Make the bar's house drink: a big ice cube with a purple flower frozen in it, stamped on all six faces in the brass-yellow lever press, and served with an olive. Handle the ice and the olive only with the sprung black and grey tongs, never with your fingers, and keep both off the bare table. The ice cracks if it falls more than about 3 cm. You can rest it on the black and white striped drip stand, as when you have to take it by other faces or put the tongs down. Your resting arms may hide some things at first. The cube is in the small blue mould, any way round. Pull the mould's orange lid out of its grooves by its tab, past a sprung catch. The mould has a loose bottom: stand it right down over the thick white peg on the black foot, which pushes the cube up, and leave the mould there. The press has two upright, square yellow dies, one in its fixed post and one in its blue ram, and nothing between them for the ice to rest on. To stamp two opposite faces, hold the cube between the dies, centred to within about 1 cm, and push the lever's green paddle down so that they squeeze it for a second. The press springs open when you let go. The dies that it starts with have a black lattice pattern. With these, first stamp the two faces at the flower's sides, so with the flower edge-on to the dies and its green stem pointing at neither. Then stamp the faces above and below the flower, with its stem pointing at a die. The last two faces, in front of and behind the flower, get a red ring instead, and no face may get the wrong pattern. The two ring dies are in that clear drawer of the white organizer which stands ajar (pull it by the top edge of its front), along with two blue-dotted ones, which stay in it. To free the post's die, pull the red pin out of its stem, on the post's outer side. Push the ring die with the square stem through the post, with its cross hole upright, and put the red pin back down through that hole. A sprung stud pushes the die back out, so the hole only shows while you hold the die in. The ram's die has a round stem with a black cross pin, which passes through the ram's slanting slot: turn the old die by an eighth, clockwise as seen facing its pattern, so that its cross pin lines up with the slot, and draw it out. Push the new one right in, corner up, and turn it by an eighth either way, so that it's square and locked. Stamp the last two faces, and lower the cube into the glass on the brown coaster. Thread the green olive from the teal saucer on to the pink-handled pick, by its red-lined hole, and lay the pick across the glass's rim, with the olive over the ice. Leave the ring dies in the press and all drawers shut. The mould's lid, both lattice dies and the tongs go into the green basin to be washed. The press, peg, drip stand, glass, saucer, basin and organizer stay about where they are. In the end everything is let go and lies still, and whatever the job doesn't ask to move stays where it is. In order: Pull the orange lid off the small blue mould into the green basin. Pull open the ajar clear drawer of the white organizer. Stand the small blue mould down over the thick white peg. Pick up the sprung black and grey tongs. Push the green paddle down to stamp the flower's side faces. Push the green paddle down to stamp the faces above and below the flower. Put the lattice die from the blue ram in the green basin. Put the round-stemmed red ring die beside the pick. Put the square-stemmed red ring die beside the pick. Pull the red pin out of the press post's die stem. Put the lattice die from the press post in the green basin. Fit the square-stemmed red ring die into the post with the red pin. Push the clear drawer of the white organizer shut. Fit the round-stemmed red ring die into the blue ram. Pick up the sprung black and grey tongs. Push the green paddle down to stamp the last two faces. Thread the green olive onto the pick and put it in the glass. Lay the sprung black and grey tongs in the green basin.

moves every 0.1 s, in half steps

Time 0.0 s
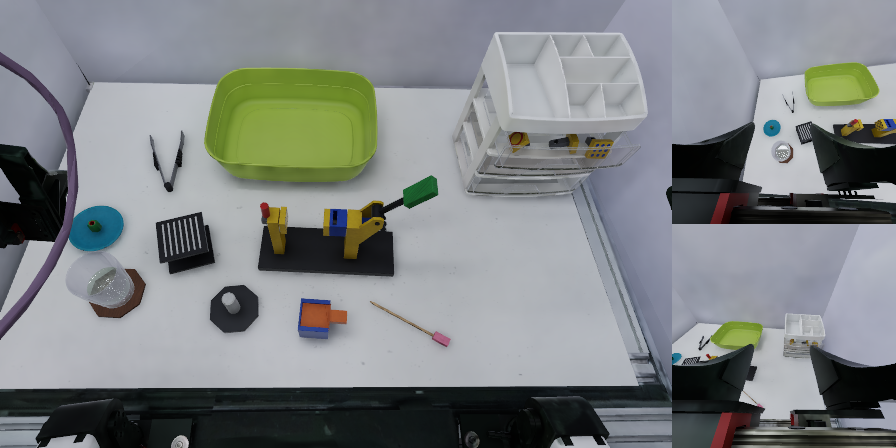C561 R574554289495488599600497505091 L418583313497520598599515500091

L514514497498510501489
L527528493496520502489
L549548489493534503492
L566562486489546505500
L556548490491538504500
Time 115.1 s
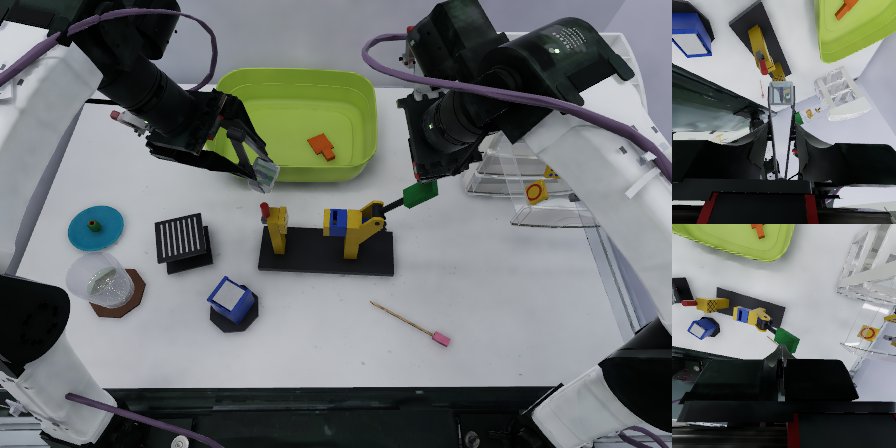C561 R531610333491587548598499521000 L474608334545588511533471590042

L553520481449468469490
L555536482448468467490
L550546486453472469490
L545540488463476472490
L539524489472482474490
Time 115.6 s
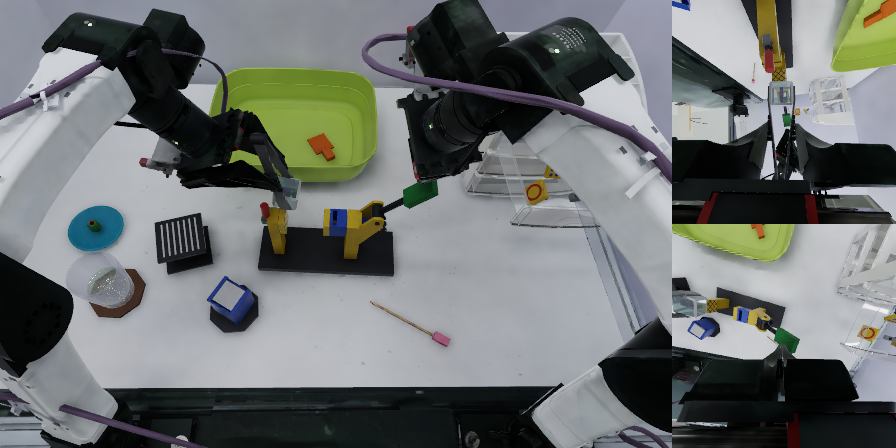C561 R531610333491587548598499521000 L481617334555584501513491599042

L534512488480486478490
L526498483485492480490
L520494479489496483490
L514494475490500487490
L510498472491500489490
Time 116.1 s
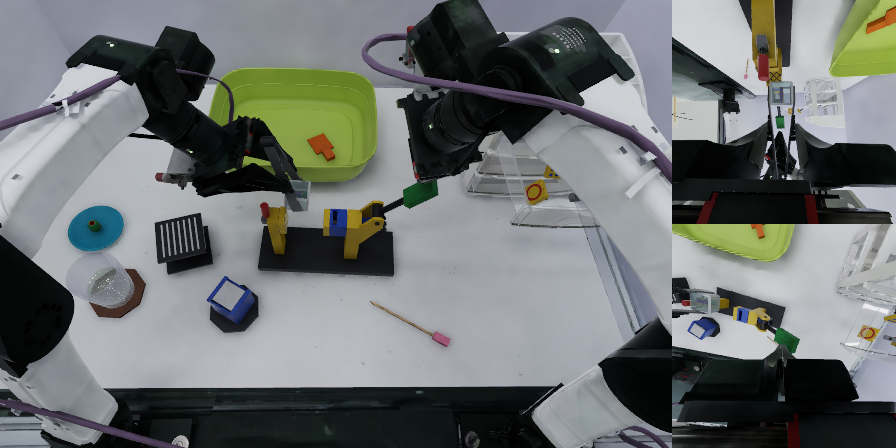C561 R531610333491587548598499521000 L484621336559581501507494600042

L510500470491502489490
L509502468491502489490
L509494468493502488490
L510488470494502490490
L510480470494504490490
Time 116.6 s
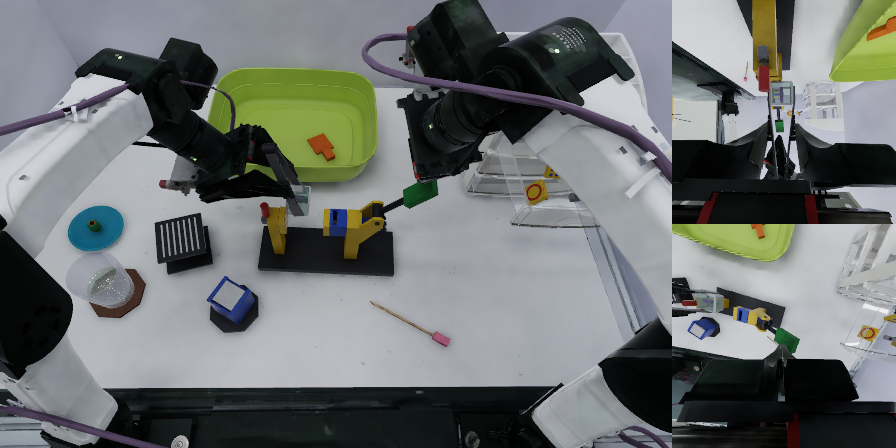C561 R531610333491587548598499521000 L484625336559581501506495600042

L509478468494504490490
L509478468494504490490
L509478468494504490490
L507480469494504490490
L505488476493502494490
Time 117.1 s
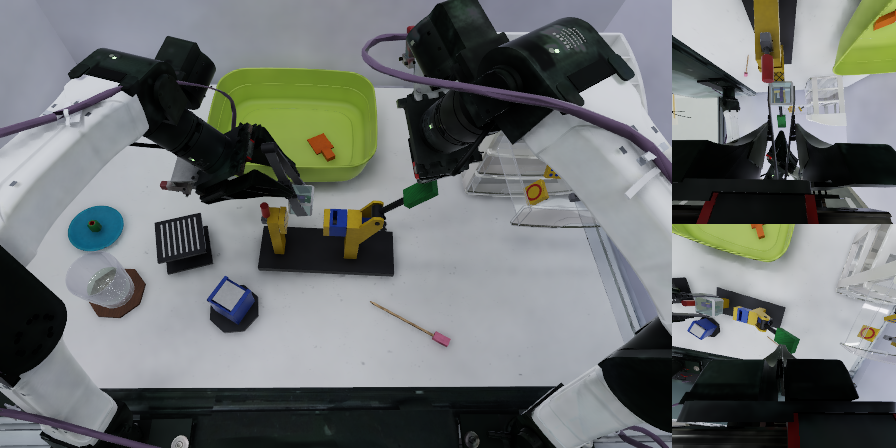C561 R531610333491587548598499521000 L485621334562578500507494600042

L502498484492502497490
L500506489492500501490
L498510494494500502490
L497510497
L498508501
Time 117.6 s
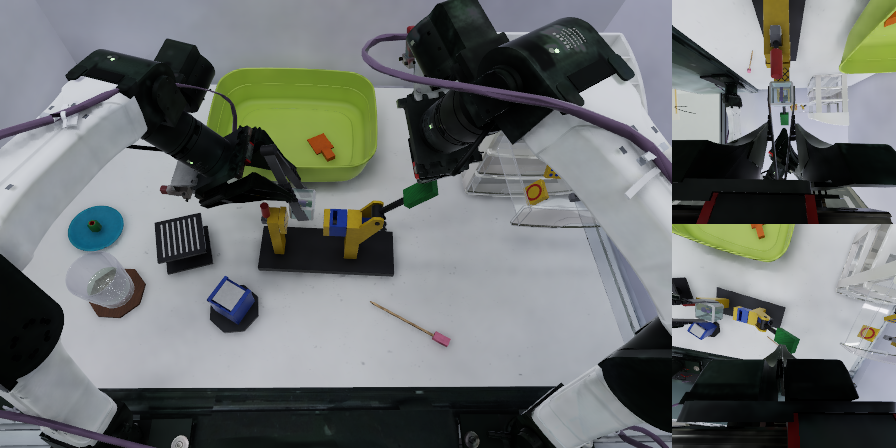C561 R531610333491587548598499521000 L485621332563578498507497600042

L499506503
L499504503
L500504504
L500504504
L500504504
L500504504
L500504504
L499504503
L499504503
L499504503
L499504503
L499504503
L499504503
L495514504500498494490
L491522504498498486490
L491534504499498481490
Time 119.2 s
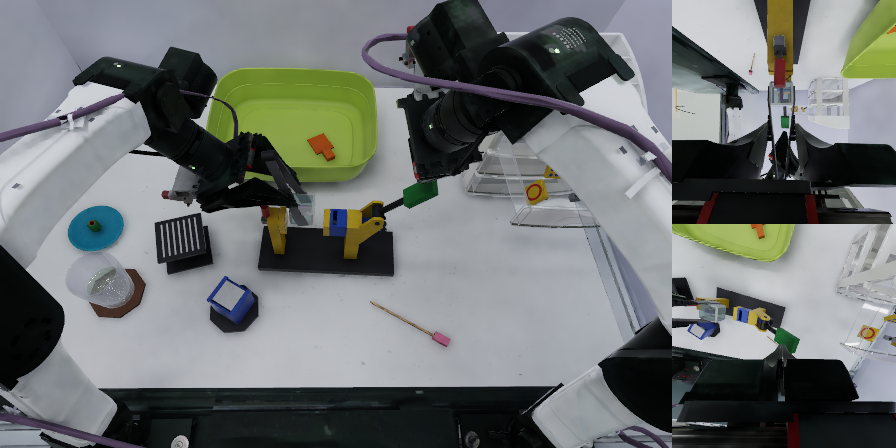C561 R531610333491587548598499521000 L485625331563577495507500600042

L494532502502500478490
L497522510506500478490
L502512510510500481490
L503502512510502483490
L497500510509500485490
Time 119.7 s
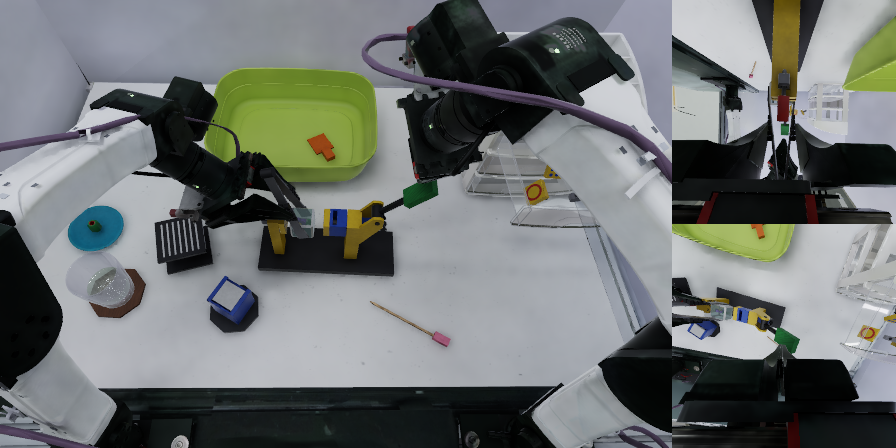C561 R531610333491587548598499521000 L485633331567574495506502600042

L495498509508500488490
L491502506506500489490
L491498506506502489490
L487496505506502489490
L483494505506502489490
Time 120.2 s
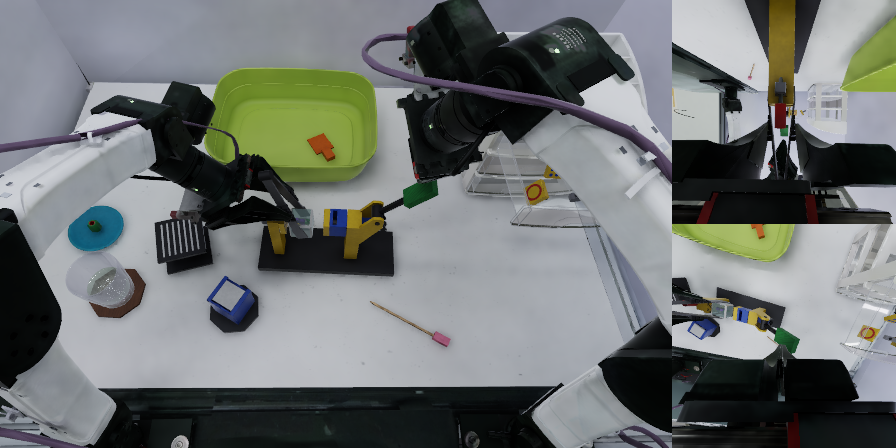C561 R531610333491587548598499521000 L483635332567574496506500600042

L483496505504502490490
L488494503504502490490
L494492500503502490490
L496494500503502490490
L496494500501500491490
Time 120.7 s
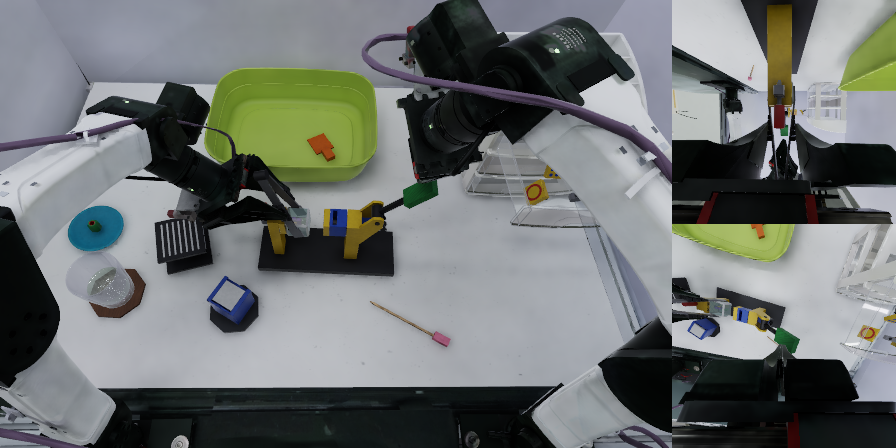C561 R531610333491587548598499521000 L482635332568573496506499600042

L496494500501500491490
L496494502501500493490
L498494501
L498494501
L498496501
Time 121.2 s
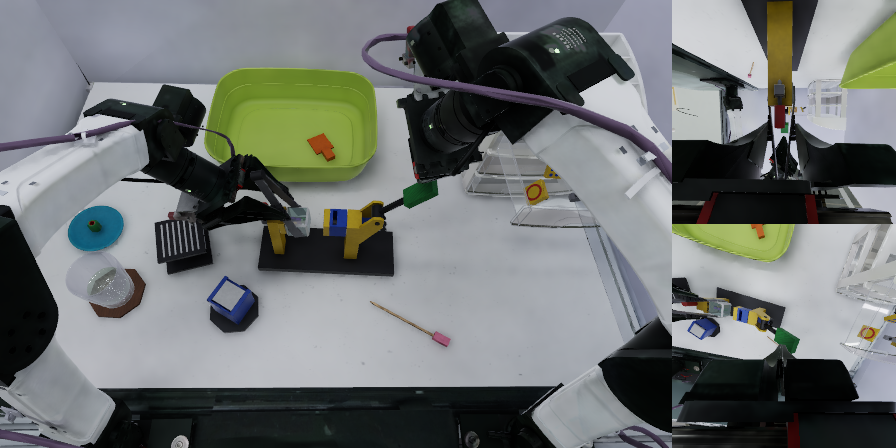C561 R531610333491587548598499521000 L482635332570571496507499600042

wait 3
R500516500
R500532500
R513550501493500499500
R528560500488502498500
R539552501484502498500
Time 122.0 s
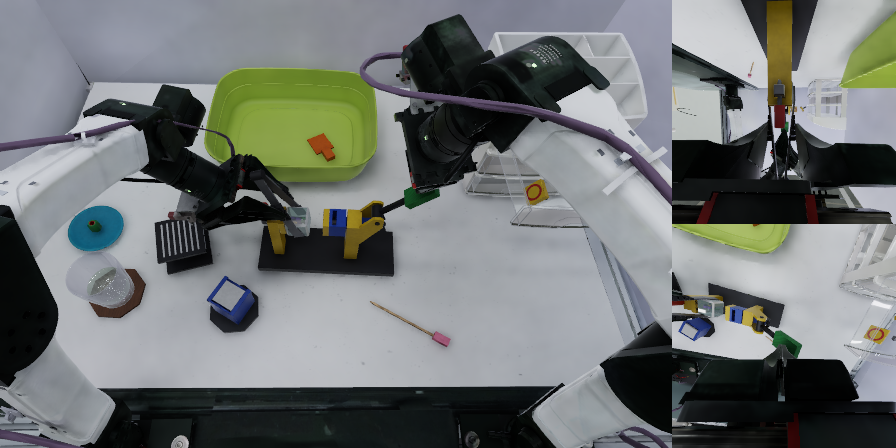C561 R532617333492590543598499520000 L482635332571571496507499600042

R549552499480500497500
R550560495474498493500
R548574491468496489500
R539588489467494488500
R531598485469494487500
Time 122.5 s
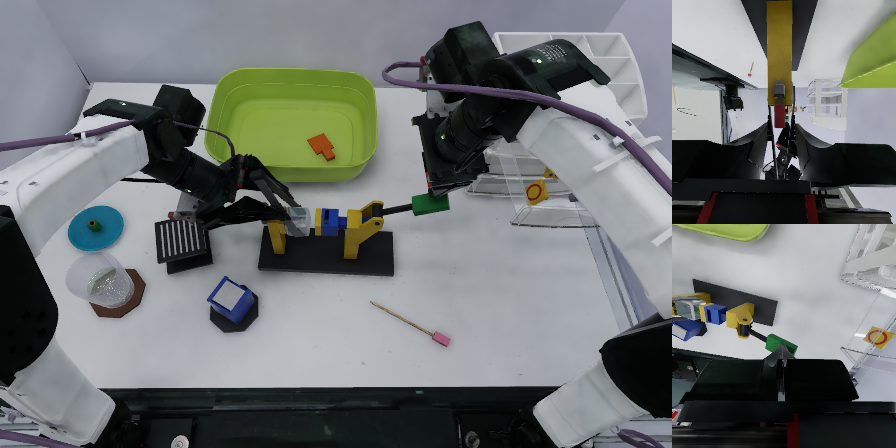C561 R539624335493594535598500518000 L482635332571571496507499600042

R523584482474494489500
R512572482481494495500
R506564483485496495500
R506566483486496497500
R504564483488496496500
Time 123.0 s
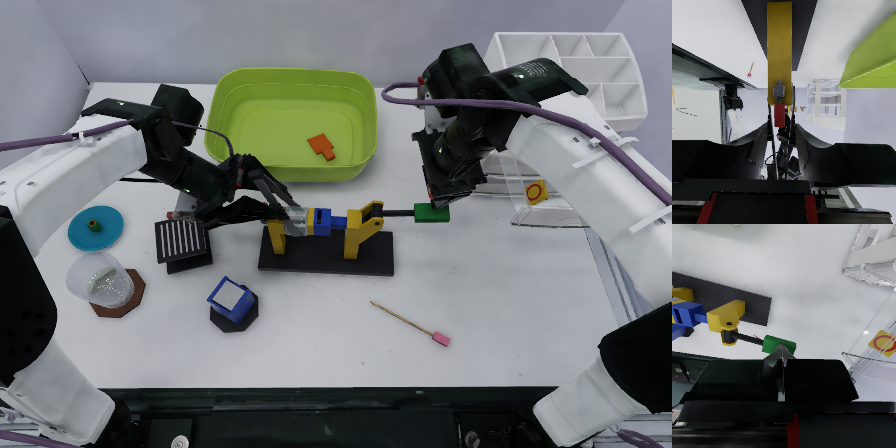C561 R541630335495595532598499519000 L481635332570571496506499600042

R504566483486496497500
R504572483483498496500
R502578484481498495500
R504584483481498495500
R504588483478498494500
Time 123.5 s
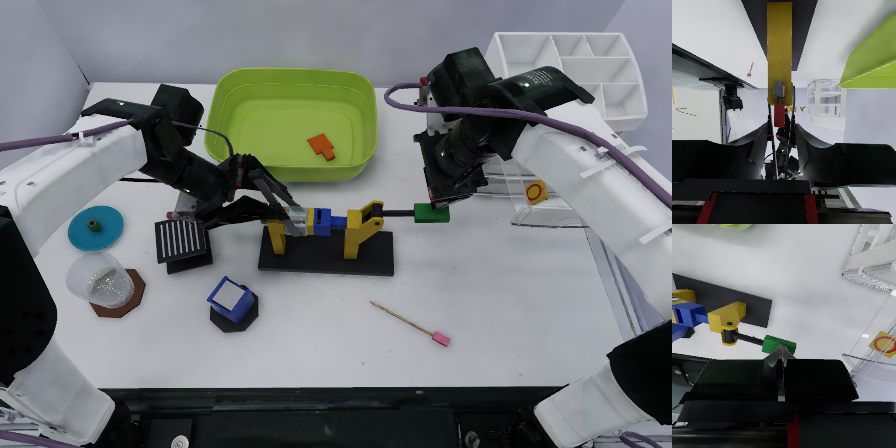C561 R541631335494593535598499519000 L481635332570571496506499600042

R504588483478498494500
R502588484475498493500
R504588483475498493500
R504588483475498493500
R502588484475498493500
R502588484475498493500
R504588483475498493500
R504588483475498493500
R504588483475498493500
R504588483475498493500
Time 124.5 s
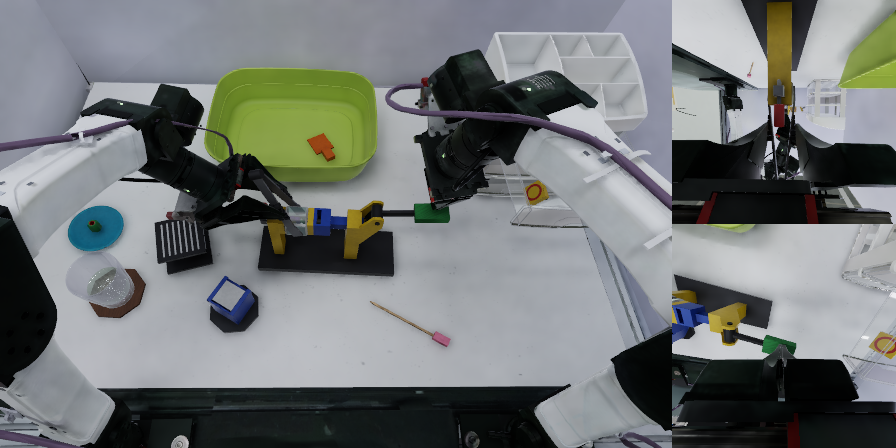C561 R541631335493593536598500519000 L481634332570571497506499600042

R504588483475498493500
R504588483475498493500
R504588483475498491500
R504588483475498491500
R502588484475498491500
R502588484474498493500
R502588484474498493500
R502588484474498493500
R504588483475498491500
R504588483475498491500
R504566483475498491540
R502544484474498493540
R500514483479498491540
R520490485485502484512
R520474485491502484507
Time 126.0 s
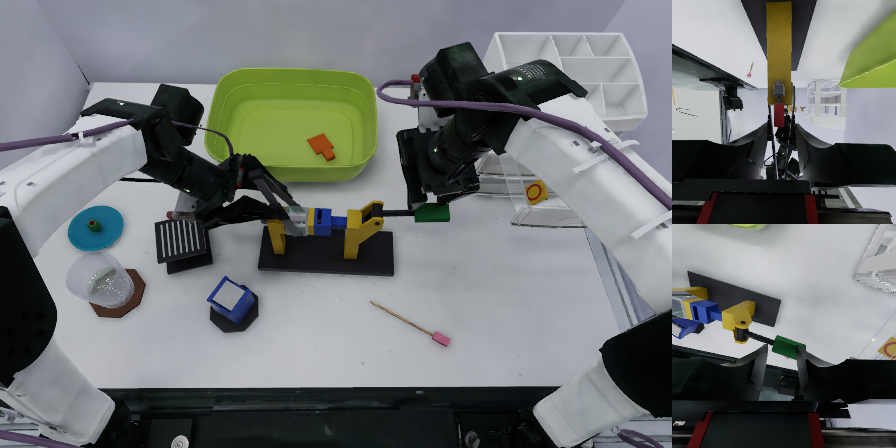C561 R537629335489594532597504522046 L481634332570571497506498600042

R506452483504502488500
R491438482512502493500
R486444482515502494500
R482432482516506498500 L498502496
R482418483520510501500 L498502496
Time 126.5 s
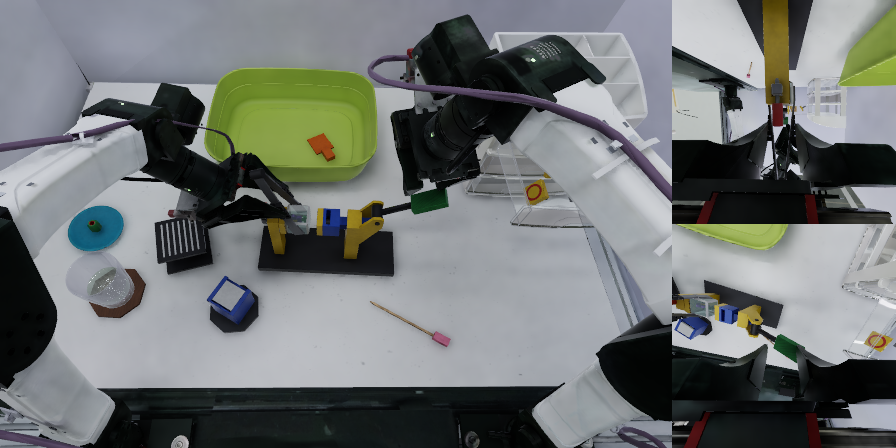C561 R533618335490590541597501523046 L482634333571571497507497600042

R489424483515510500500 L498502496
R521438487509526501500 L509492494
R553458492498540501500 L519482492
R571470493493552503500 L520462492
R576472497491556506500 L519442494
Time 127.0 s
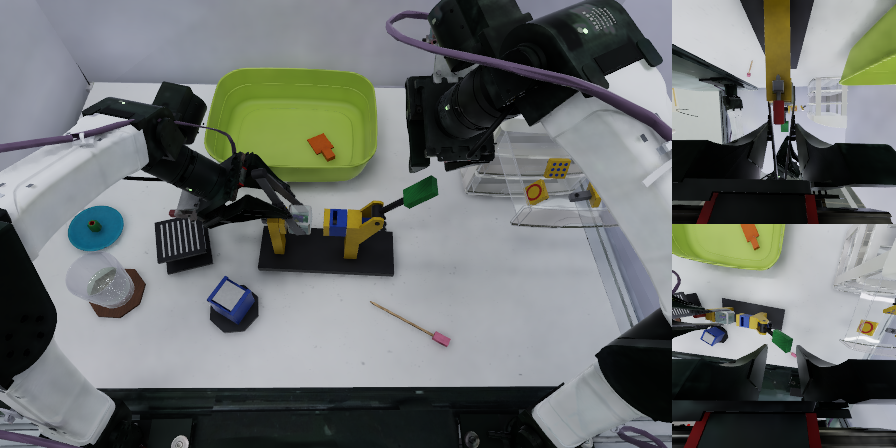C561 R536605335492587549600505507046 L483632332571571497507497600042

R575482498490558506500 L514422497498500501490
R570488497488556507500 L507414497
R566494499488556507500 L492418490501504508490
R566498499488556507500 L479424485504510516490
R566502499490556508500 L468436480512518525490
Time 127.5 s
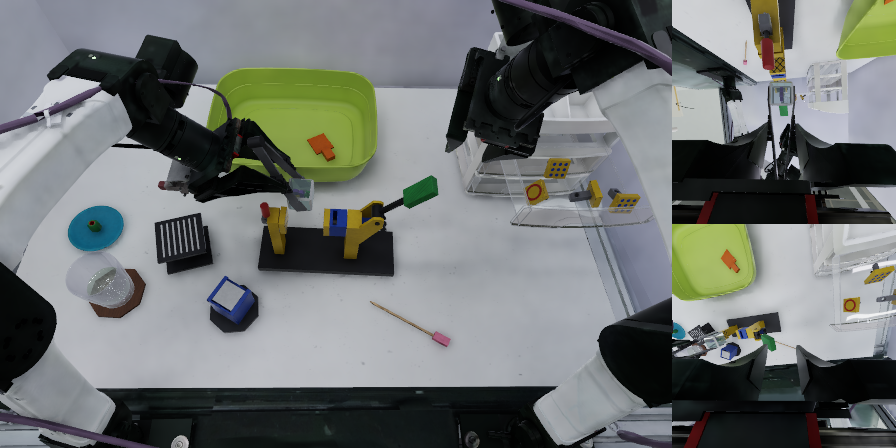C561 R548601337501588548596512475046 L483615333570572501509490599042

R566502499493556509500 L461448477517524532490
R566506499496558510500 L453476476519526536490
R565504500498556512500 L448498478518528538490
R564508498498556512500 L448520482518526538490
R565510495498556512500 L446524489520526539490
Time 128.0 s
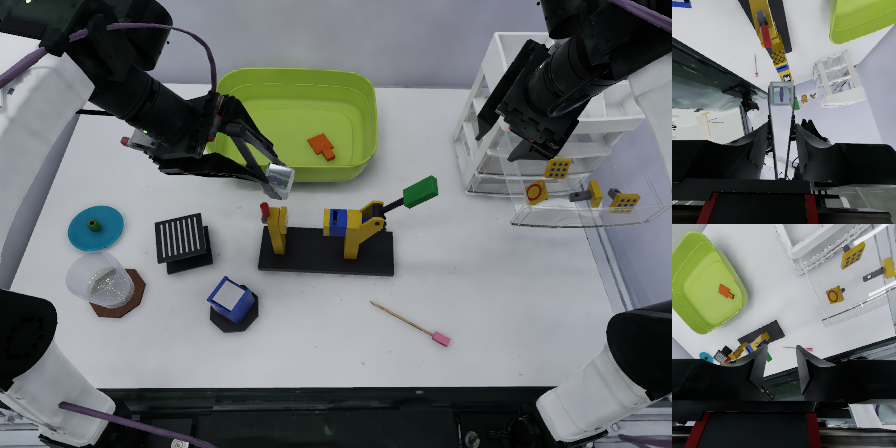C561 R559601339509589545582519445046 L477605329558582506527475593042

R566514493498556512500 L444528495525526540490
R565516495498556512500 L443522497527528539490
R565520495496556510500 L445520497531530539490
R565522500496556510500 L445514492531530539490
R563530500491556510500 L442514491534530540490
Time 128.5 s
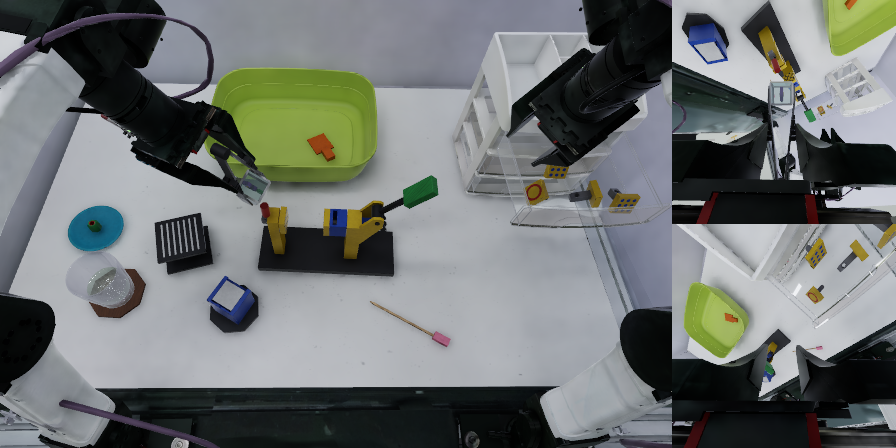C561 R571603340515591540558524422046 L469608328542590511548467582042

R562538499487556512500 L442514489532532541490
R562546499485556510500 L442522489530532542490
R559558498479554511500 L441532494528532543490
R559568496475554512500 L443540497529532544490
R556572495473554513500 L446538505532532543490
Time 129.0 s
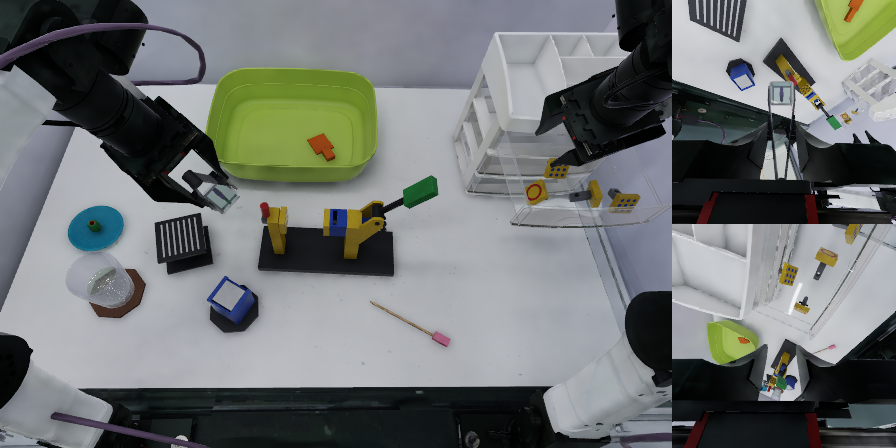C561 R582608342520593531528525407046 L460610323526594520568467566042

R555578491473552513500 L448536510536532541490
R549582489473550513500 L450534516540532540490
R531586485472538511500 L449536518542532539490
R514582488476526510500 L451538522542532539490
R502562488481514508500 L450540527544532540490
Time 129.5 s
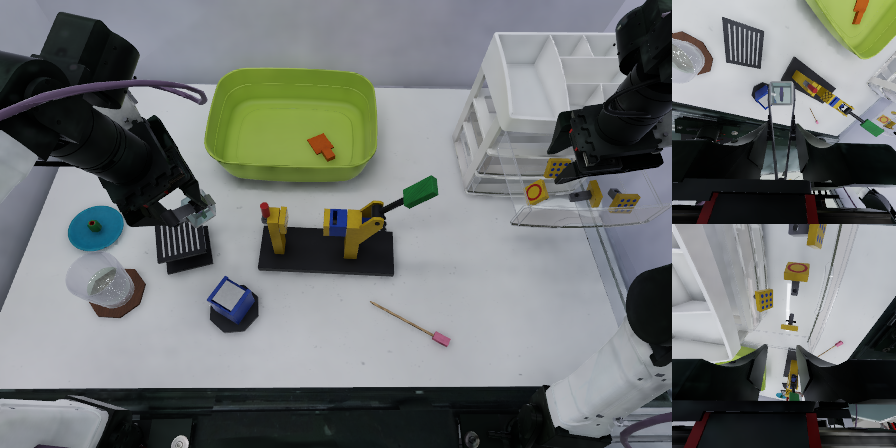C561 R590619342521597515504514401046 L451616319515593533584471545042

R499542492489508505500 L452540530544532540490
R498526494493504503500 L451542533544532540490
R499522492493504503500 L452540537546530540490
R498520490493502503500 L449546538546528540490
R498520490491502504500 L447550541548528539490
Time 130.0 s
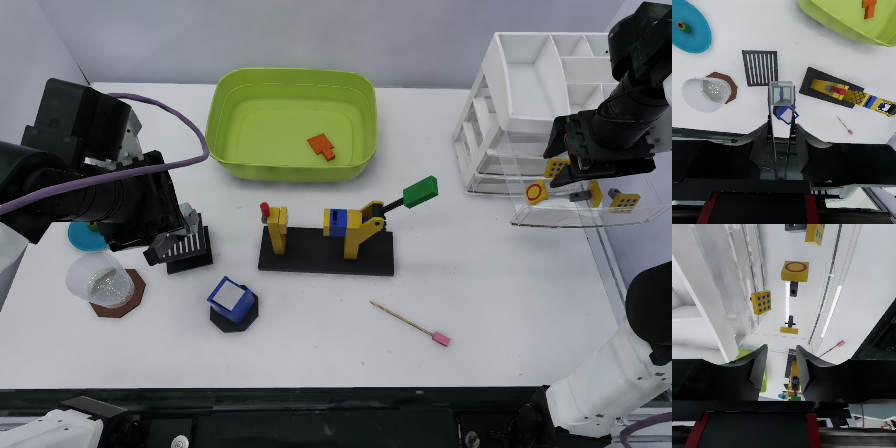C561 R590622342520597513502513401046 L443626316507588548596481522042

R498518490493502503500 L450558542548526539490
R500512494494502502500 L451564544548526539490
R500510494 L461544548541518531490
R501504497 L465538551539514527490
L469530556538510524490
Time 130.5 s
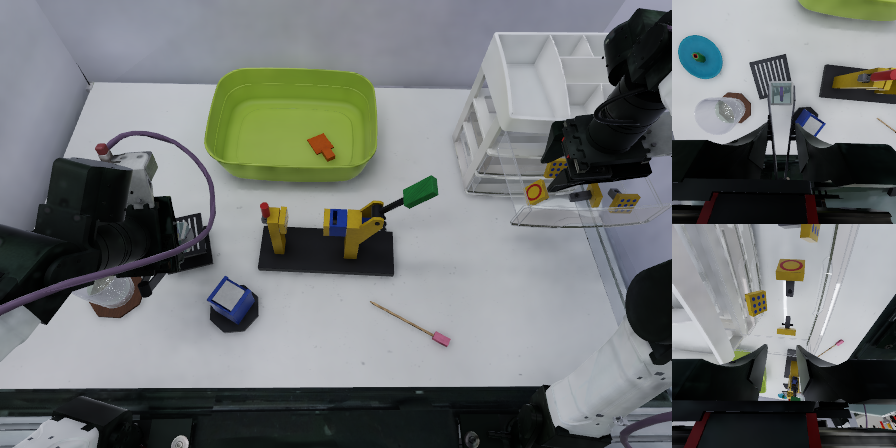C561 R590623341519598511501511401046 L438640314504580560600493502042

L468536550535508523490
L472522544529502518490
R498498496 L478512546525498514490
R498498496 L483506548523494510490
R500498496 L483510544520492507490
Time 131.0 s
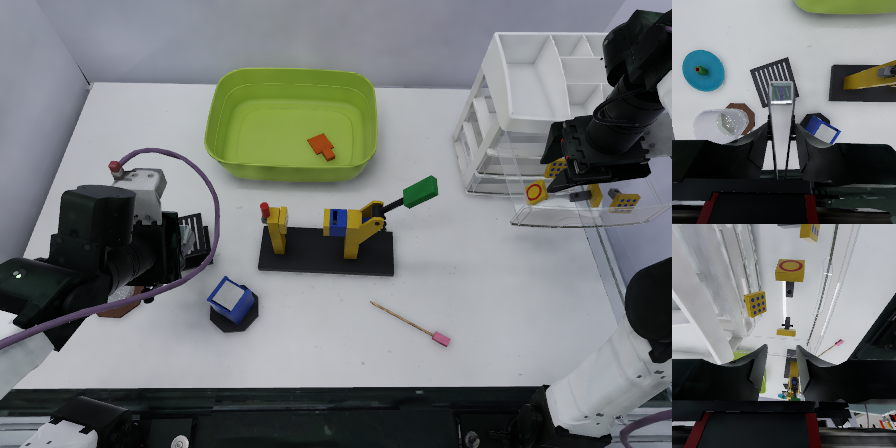C561 R590624341519598511501511401046 L436646316504575566600499496042

L483514537516492507490
L482510535516492507490
L484510535514492507490
L485510532514492507490
L485512532513492506490
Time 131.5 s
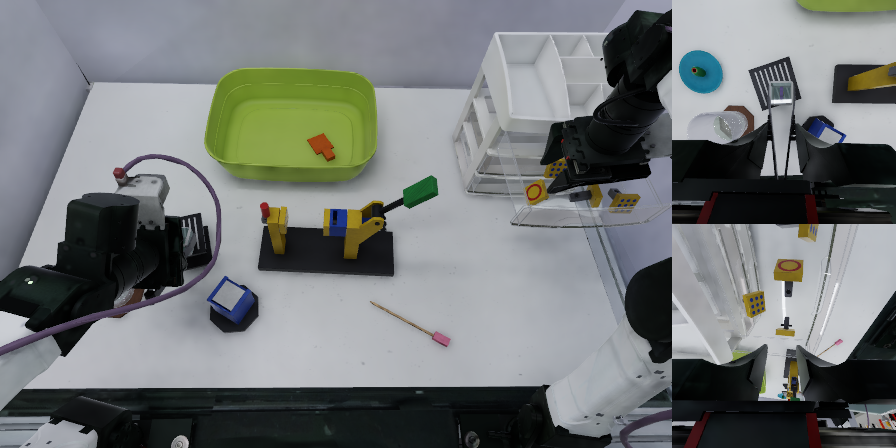C561 R590624341519598510501510401046 L435650316504574567600499495042

L485510532513490506490
L484506530511490506490
L485502528509490507490
L485502526509490507490
L485502526509490507490
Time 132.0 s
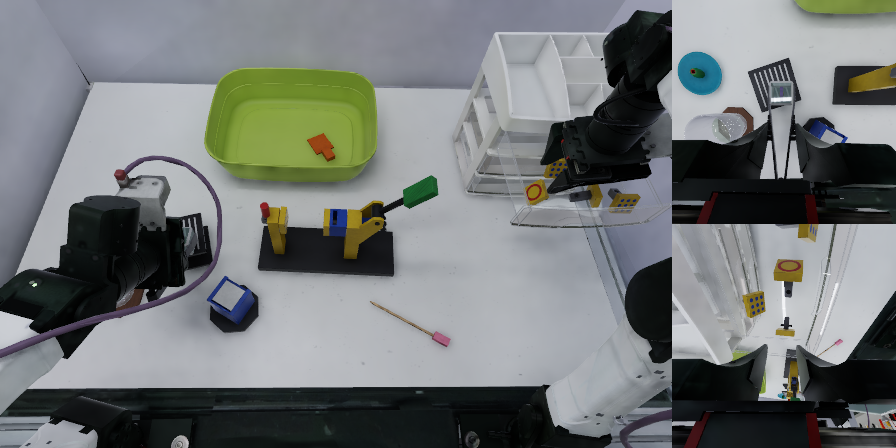C561 R590624341519598510500510401046 L435650317504573568600499495042

L485502526509490507490
L486502523509492505490
L490500517506494504490
L493500509
L495498504
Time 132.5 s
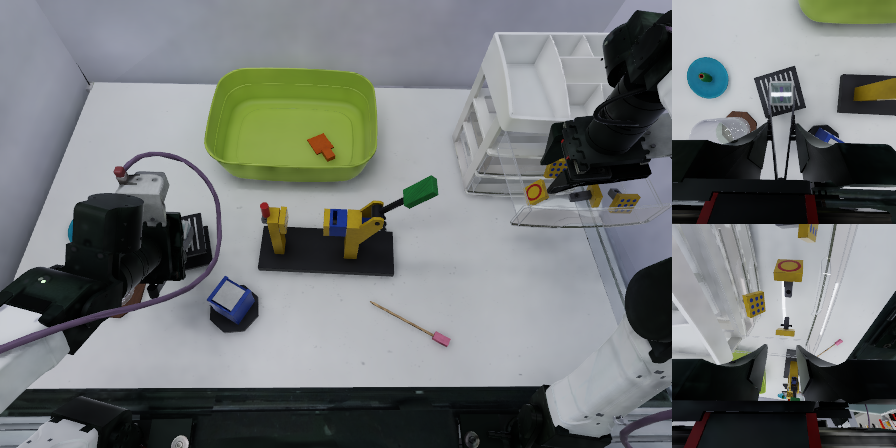C561 R590624341519598510500510401046 L434651320499571571600502499042

hold
hold
hold
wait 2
R501506497 L503498501499500498514
R503514497 L503498501500500500508
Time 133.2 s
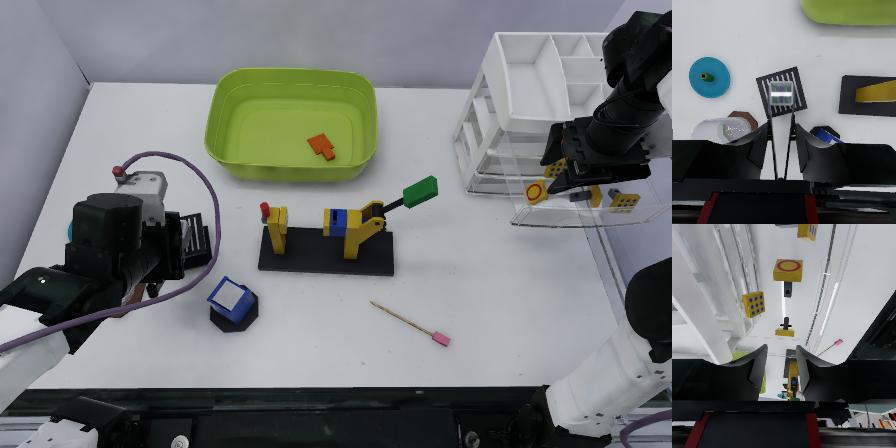C561 R590625340519598509500509400046 L433651320498570571600503500047

R503520497 L503498501500500500508
R503518503
R500514511508500499500 L502500488496500500500
R495510515510500498500 L502500478
R496510517510500498500 L502498467494500500500
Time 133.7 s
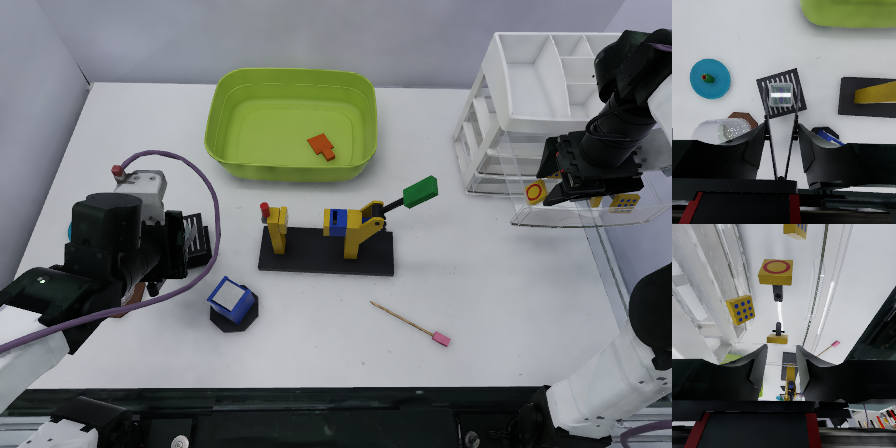C561 R590629338518598506500507400046 L433650320499570572600502500051

R496510517508498499500 L500496457492500501500
R498512516508500499500 L499496451490500502500
R498512516508500499500 L500500446490500502500
R497512514508500499500 L503490449492500501500
R496518510 L503478454496500500500
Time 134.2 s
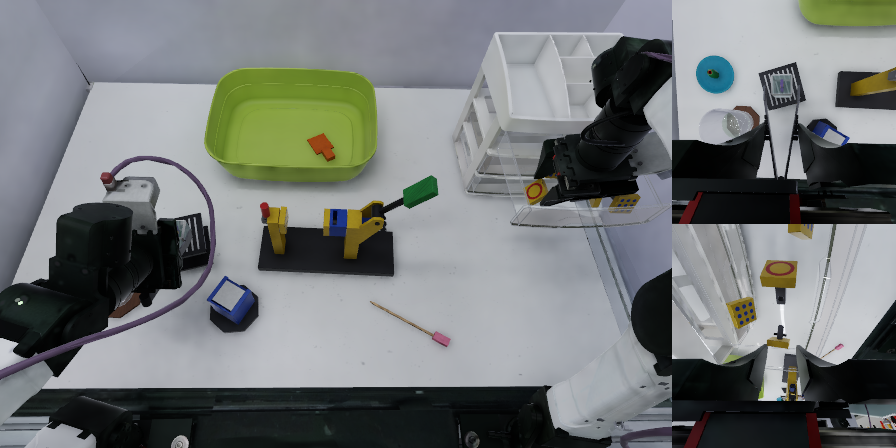C561 R590631339519598510500510400046 L433646315499569573600502499051

R495520509 L493464483498498501500
R496522506 L484450513500496500500
R496512510 L481444534503496501500
R497506514 L475450551504498500500
R496502512 L478462558503502501500
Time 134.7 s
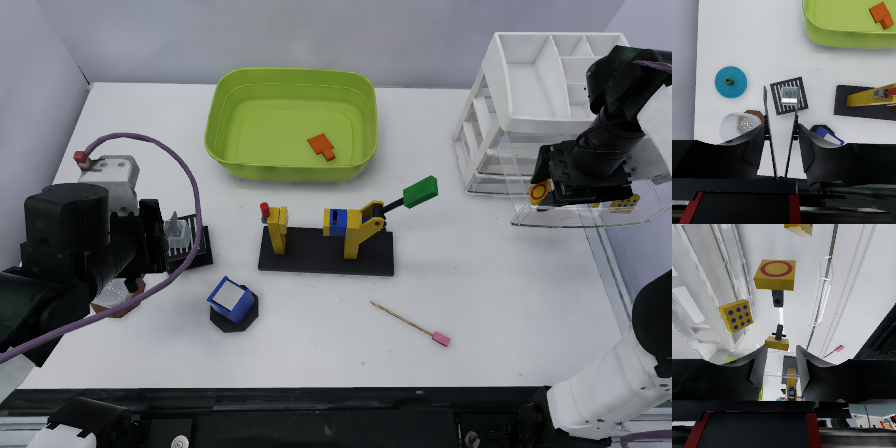C561 R590634339519598508500509400046 L429638319495566575600503504051

R496502512 L480464568504504500500
R496502512 L482460583513506499500
R496502512 L484460593519506499500
R497502510 L483466596521506498500
R497502508 L482474600522506500500
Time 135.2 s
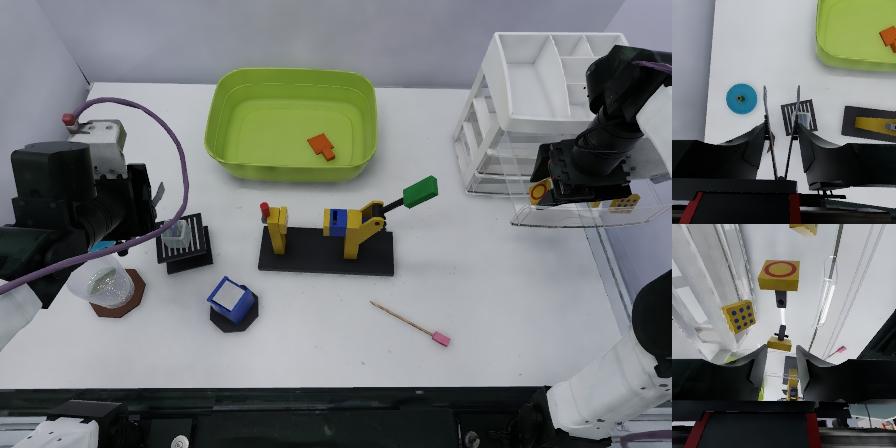C561 R590634340519598510500510401046 L423636333492564576600504507051

R497502503 L482474604522506500500
L483474606523506499500
L482476609525506498500
L481480607525504498500
L481484607526504500500
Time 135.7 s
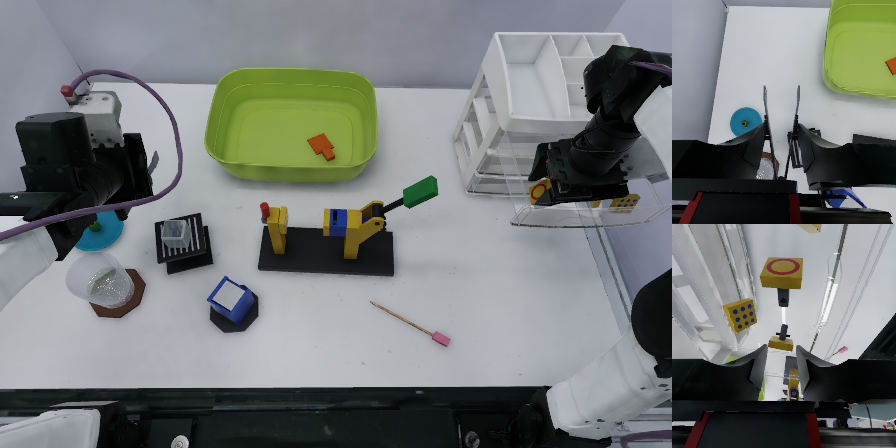C561 R590635340519598510500511401046 L417638350490558581599505509051

L481488607526504500500
L479490608526504500500
L478492606526504500500
L478496606528504500500
L479500603528504500500
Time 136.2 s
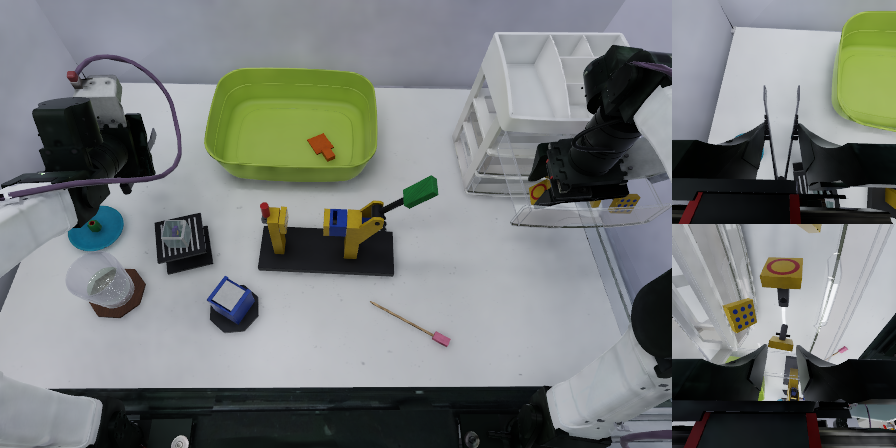C561 R590635340519598510500511401046 L411644367487551585599505512051

L480502601526504500500
L481510598526504500500
L483514596526506500500
L483520591524506501500
L484528584522504502500
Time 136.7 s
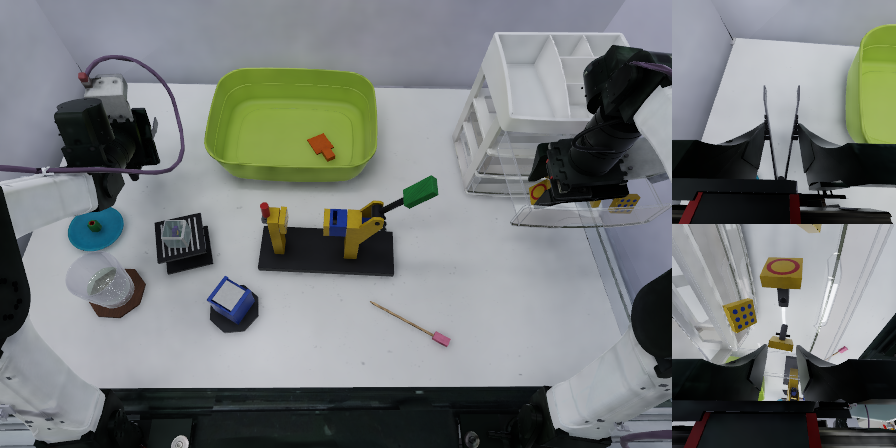C561 R590635340519598510500511401046 L406654381486545588599504514051

L487532579522504502500
L489532574522504502500
L492532559520504501500
L494526548518506501500
L498512538517506500500
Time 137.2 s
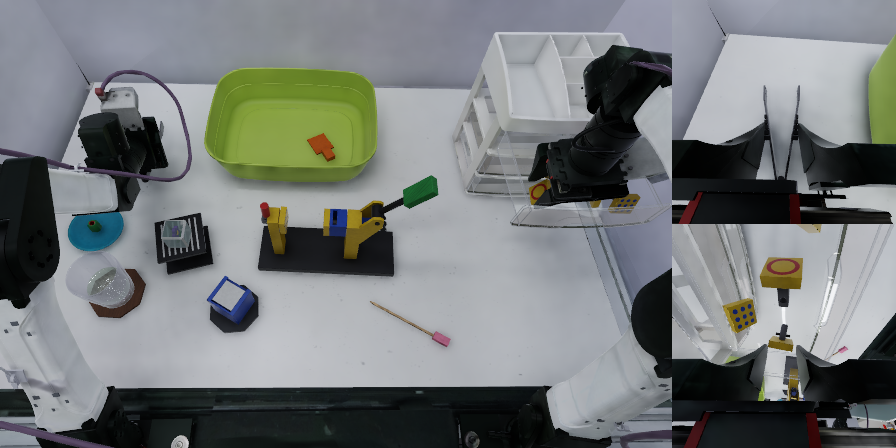C561 R590635340519598510500511401046 L403667390485541590599504515051

L501504530515506500500
L504498526515506500500
L505498522513506499500
L506502519511506500500
L506506515506506500500
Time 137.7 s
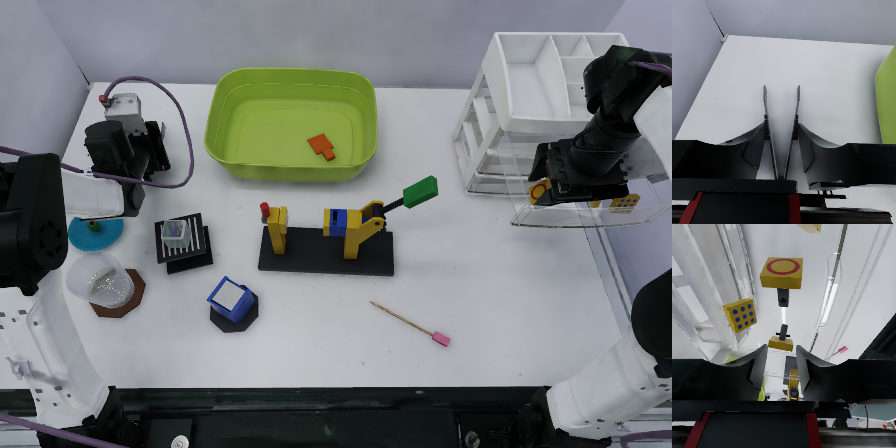C561 R590635340519598510500511401046 L403670392484537592599504515051

L507508512506506500500
L507508512506506500500
L507508512506506500500
L506504510504506498500
L506500509504506498500
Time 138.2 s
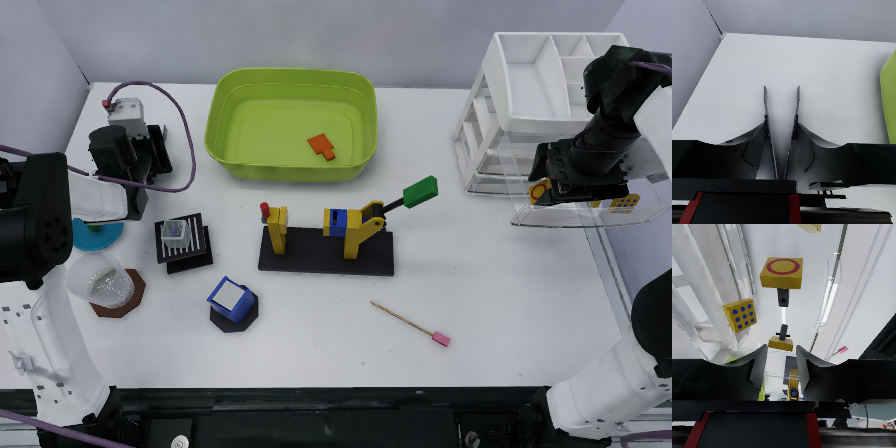C561 R590635340519598510500511401046 L403672392484536592599504515051

L507496508504506498500
L507498508504506498500
L507498508502506499500
L507498508502506499500
L507498506
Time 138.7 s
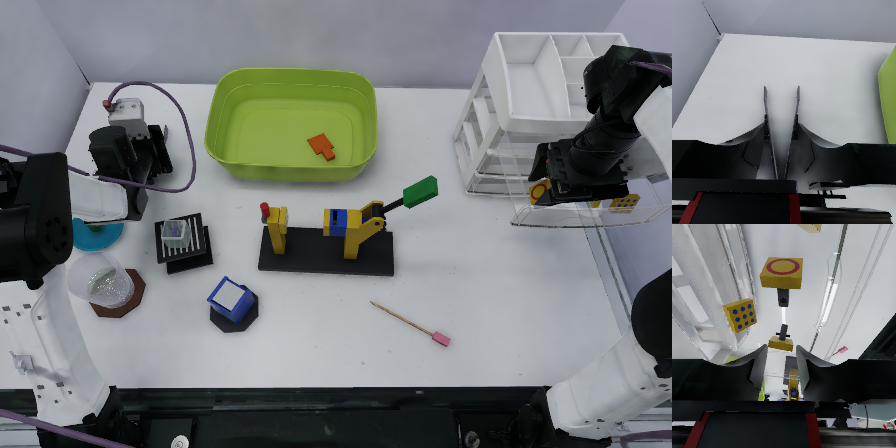C561 R590635340519598510500511401046 L403672392486535592599503514051

L505496507
L502496506
L500498504
L499498503
hold
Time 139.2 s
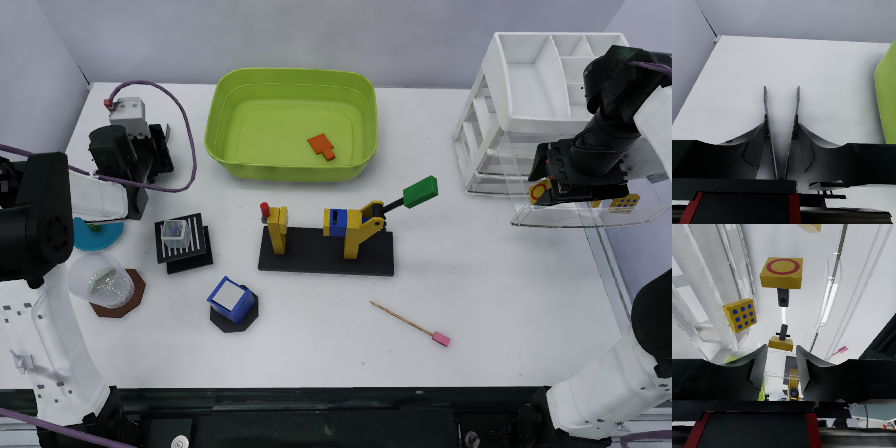C561 R590635340519598510500511401046 L404672393487535593599503512051

hold
hold
R500498500500500500460 L498498501500500500522
R500498500500500500460 L498498501500500500522
R500498500500500500464 L498498501500500500516
R501498502500500500493
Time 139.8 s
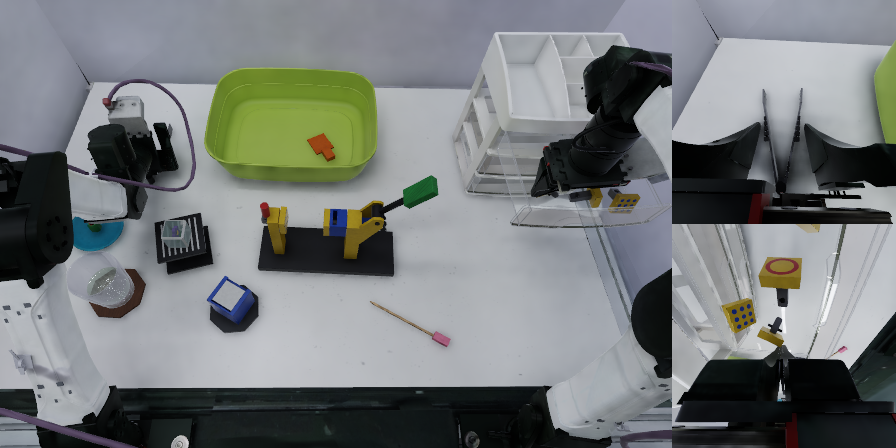C561 R590635340519598510500510401000 L404671393487534593599503512072

L501504497
L501504497
L501504497
L501502497
L501502497
L501504497
R505484502 L501486497
R507468501 L501468497
R509450501 L503438497
